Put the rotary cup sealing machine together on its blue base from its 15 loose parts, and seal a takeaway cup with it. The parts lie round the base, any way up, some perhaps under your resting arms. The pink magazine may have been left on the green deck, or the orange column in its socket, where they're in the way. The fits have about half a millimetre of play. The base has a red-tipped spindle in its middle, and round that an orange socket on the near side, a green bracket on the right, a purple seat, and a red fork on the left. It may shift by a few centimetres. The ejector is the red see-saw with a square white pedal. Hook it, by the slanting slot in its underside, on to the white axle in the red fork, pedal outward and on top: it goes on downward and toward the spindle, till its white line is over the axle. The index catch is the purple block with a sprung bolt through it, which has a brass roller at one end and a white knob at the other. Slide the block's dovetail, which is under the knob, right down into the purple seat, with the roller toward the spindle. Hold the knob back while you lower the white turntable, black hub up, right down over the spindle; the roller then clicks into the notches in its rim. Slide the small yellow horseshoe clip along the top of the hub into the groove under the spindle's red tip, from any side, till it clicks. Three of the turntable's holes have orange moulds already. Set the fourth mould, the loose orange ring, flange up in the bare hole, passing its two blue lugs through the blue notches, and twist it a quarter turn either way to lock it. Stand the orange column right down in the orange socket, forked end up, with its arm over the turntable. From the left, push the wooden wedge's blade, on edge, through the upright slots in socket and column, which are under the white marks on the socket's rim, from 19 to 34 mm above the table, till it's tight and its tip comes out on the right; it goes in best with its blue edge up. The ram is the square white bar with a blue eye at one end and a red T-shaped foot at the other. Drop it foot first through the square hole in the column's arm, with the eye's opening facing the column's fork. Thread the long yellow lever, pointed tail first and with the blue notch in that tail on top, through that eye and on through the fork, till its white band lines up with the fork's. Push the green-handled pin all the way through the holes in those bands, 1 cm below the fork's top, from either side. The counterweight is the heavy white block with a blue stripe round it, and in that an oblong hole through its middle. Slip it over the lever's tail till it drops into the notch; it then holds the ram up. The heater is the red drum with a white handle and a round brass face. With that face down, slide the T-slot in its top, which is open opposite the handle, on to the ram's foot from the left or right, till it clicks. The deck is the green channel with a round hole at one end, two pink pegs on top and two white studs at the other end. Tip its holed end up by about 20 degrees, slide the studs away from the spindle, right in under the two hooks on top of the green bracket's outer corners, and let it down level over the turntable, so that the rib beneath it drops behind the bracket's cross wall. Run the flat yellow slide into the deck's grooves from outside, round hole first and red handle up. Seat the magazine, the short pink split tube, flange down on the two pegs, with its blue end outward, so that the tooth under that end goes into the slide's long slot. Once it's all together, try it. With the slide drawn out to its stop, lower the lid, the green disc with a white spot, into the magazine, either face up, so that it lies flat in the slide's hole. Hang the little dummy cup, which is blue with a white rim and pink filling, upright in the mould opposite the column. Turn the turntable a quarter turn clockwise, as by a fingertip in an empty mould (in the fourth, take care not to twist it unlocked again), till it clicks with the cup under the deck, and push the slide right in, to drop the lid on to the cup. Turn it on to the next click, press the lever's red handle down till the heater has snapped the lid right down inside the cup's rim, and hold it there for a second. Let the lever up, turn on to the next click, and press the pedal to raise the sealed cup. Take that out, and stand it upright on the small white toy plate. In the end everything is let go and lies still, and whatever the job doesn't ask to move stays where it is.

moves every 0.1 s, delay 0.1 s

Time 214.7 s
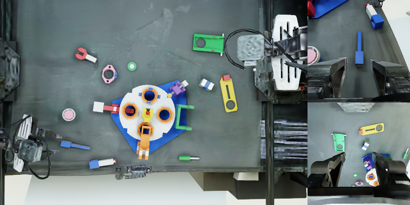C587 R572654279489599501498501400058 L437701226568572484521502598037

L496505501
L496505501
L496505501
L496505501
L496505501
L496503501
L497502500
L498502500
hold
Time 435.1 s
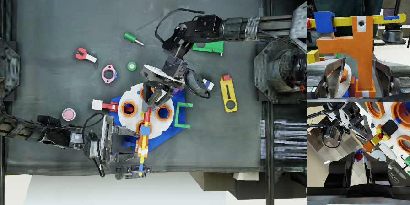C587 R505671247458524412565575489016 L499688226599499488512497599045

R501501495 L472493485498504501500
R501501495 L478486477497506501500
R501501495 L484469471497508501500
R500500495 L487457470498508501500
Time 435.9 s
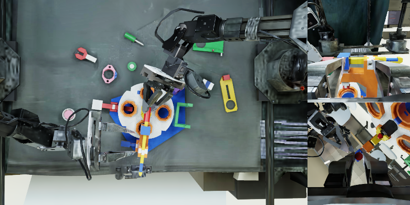C587 R505671247458524412565575489016 L494667231600500492508497600044

R501500495 L517455492499510506500
R501501495 L525457500499509507500
R501500495 L527458505501510507500
R500500495 L525455507502511507500
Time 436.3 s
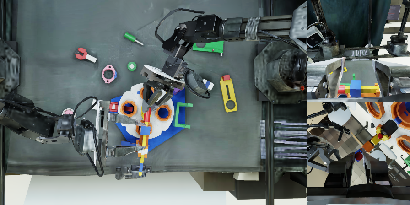C587 R505671247458524412565575489016 L503653238599509489511497599044

R501500495 L519454509504512506500
R501500495 L514453511505512505500
R501500495 L508451513506512504500
R501500495 L504452515507511504500
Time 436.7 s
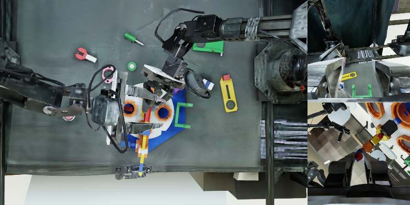C587 R505671247458524412565575489016 L511639252597518485516493598044

R501501495 L499462514508511505500
R501500495 L497471512508511506500
R501500495 L497481500506510505500
R501500495 L498494500505509508500
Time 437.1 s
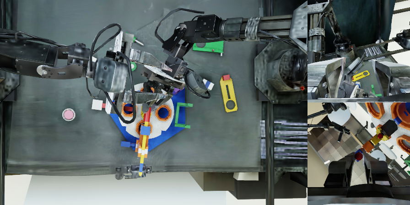C587 R505671247458524412565575489016 L512629266595526483521484596044

R501501495 L498505501506510512500
R501500495 L499507500505509511500
R501500495 L499513503505508512500
R500500496 L499520503505509514500
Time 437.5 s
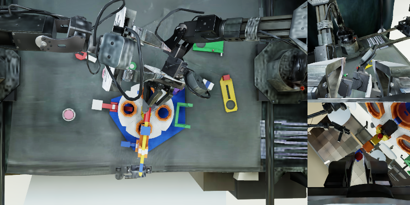C587 R505671247458524412565575489016 L511630276591538482527481594044

R500500497 L498521503505508514500
R500500497 L496521505504508515500
R501501497 L494521506503509515500
R501501497 L493520507503509515500
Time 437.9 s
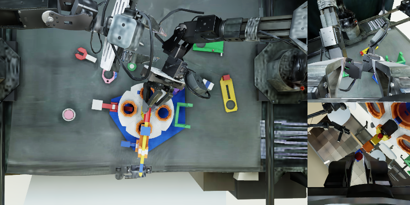C587 R505671247458524412565575489016 L509637286583553482533480592044

R500500497 L490520509502508515495
R501501497 L488519508502508516495
R500500497 L487519508501508516500
R500500497 L485517509500508516500
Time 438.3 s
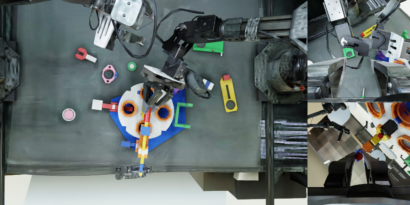C587 R505671247458524412565575489016 L504645299570569481540484590040

R500500497 L483516509500509516500
R500500497 L482515509500508516500
R501501497 L481516508499508515500
R501501497 L481516508498508515500
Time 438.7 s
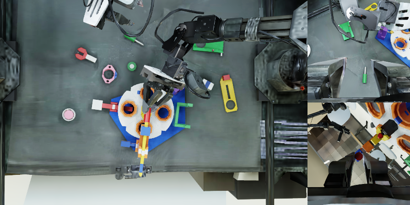C587 R505671247458524412565575490016 L497650308558579479545491589040

R501501497 L485514504498508513500
L491521499497508510500
R500501498 L497528494497508508500
R500501498 L504536488497507505500
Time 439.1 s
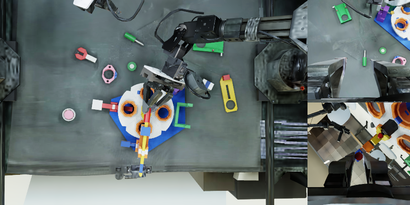C587 R505671247459524412565575490016 L490657317547585476548498587040

L507543482496506504500
L508533478496506503500
L508533478497505502500
L507538478498505502500
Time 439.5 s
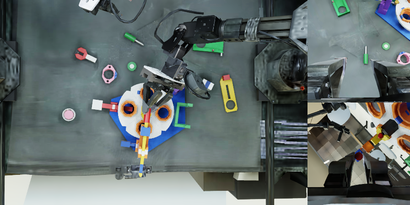C587 R505671247459524412565575490016 L491668318546585473550500587040

L506533478498505502500
L504534477497505503500
L504538477498505503500
L504532478498504503500
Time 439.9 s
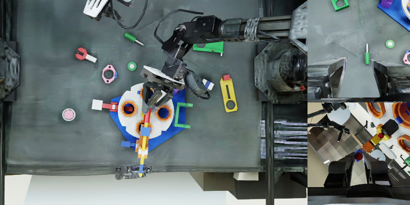C587 R505671247459524412565575490016 L491681318546585473550500586040

L502532477498504503500
L501532477498504503500
L500532477498505503500
L502521477498505503500
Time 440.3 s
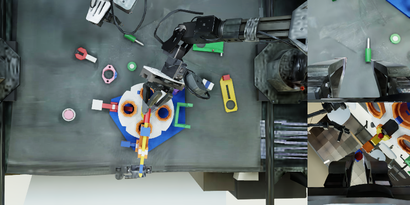C587 R505671247459524412565575490016 L490689318546585474549500587040

L501518476498505503500
L501517477498504503500
L501518477498505503500
L501517476498505503500
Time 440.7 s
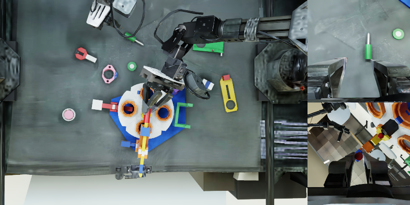C587 R505671247459524412565575490016 L489695318545586475549500587040

L501514476498505503500
L502513476498505503500
L502512476498506503500
L502512476498506503500
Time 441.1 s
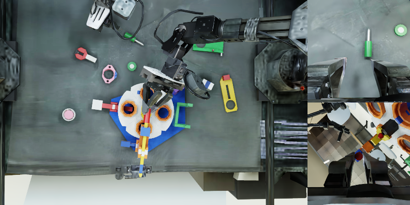C587 R505671247459524412565575490016 L488698318545586476548499588040

L502510476498505502500
L502509476497505503500
L504506476497505503500
L504504476497506502500
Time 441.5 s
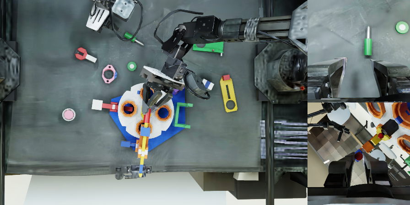C587 R505671246459524412565575490016 L487701318545586476548499588040

L505503477498506502500
L504503477498505502500
L504504476497505503500
L504503476497505503500
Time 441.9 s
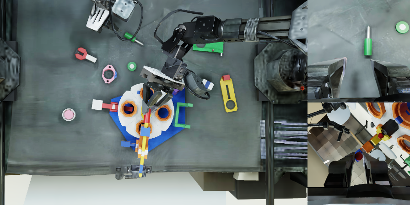C587 R505671246459524412565575490016 L487701318545586476548499588040

L504503476497506503500
L504503476498506502500
L505503477498505502500
L505503477498505502500
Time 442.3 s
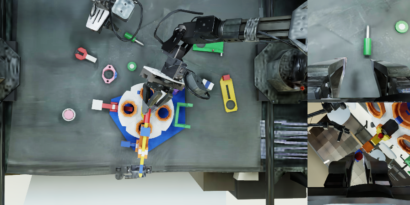C587 R505671246459524412565575490016 L487701318545586476549499587040

L505503476497505502500
L504503476497505502500
L504503476497505502500
L504503476497506503500
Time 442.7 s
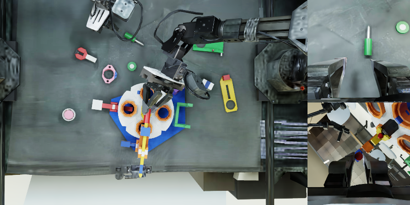C587 R505671246459524412565575490016 L487701318545586476548499588040

L500500500500500500500
hold
L501500495
R500498501 L505499481498505501500
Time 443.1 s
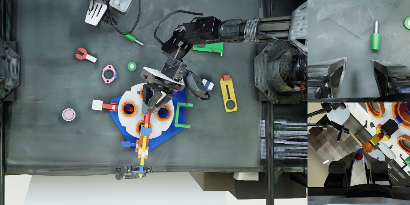C587 R505671246459524412566575490016 L486701324547586480544497590040

L507499476498506501500
L509499465497509502500
L510499458496511503500
L511499453496512503500
L511500458497510502500
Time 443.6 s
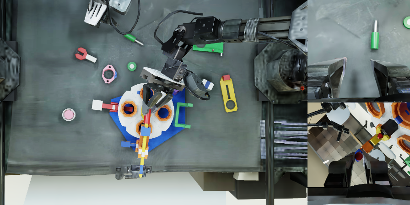C587 R505671246459524412566575490016 L486701321545586477547499588040

L510499463497509502500
L509499464497508502500
L508499463497508502500
L509499463497509502500
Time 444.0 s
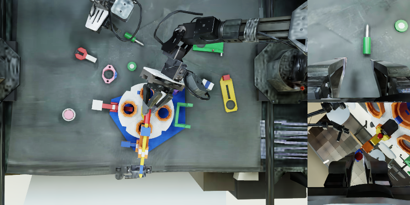C587 R505671246459524412566575490016 L487701317544586475549500587040

L508499463497509502500
L507500464497508503500
L508499464497508503500
L508499467497508502500
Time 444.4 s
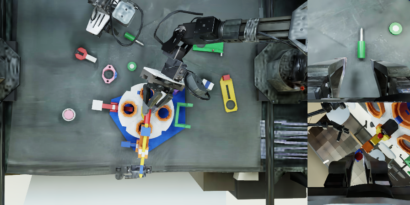C587 R505671246459524412566575490016 L487701314542586473551501586040

L507499470498507502500
L507499473498507501500
L507499474498507501500
L507499474498506501500
L507499474498506502500
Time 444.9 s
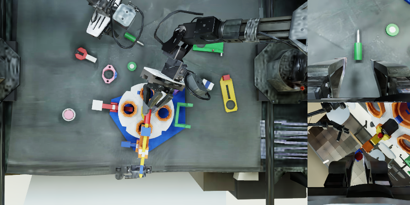C587 R505671246459524412565575490016 L487701313542586472552502585040

L507499474498506501500
L507499474498507501500
L507499474498507501500
L507499474498507502500
L506499474498507502500
L507499474498506501500
L508499475498506501500
L508499475498506501500
